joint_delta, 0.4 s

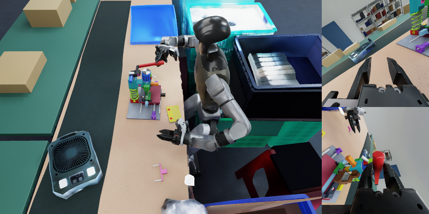R joints -11 -61 -3 -13 7 -49 35, 236 -85 244, 33 94 -5, 25 -3 97, 20. L joints 33 60 0 -8 -21 -37 2, 235 237 115, 94 -32 -10, -32 -82 -48, 35. Camera 260 737 948, -3 -61 -79, -100 5 0

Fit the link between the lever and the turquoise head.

R500500500500500500500480 L531485497529451484486501
